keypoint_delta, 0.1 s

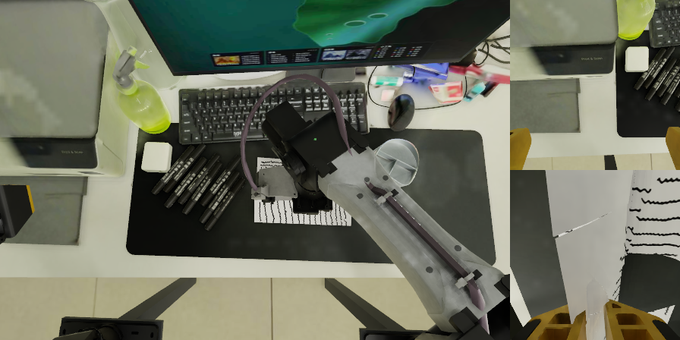R 95 586 59, 9 98 -15, 3 15 99, 9. L -344 357 41, 1 88 47, 100 1 -3, 94. Camera 672, -2 98 19, 100 2 0

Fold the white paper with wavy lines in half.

R503509516486496487486498469 L500500500
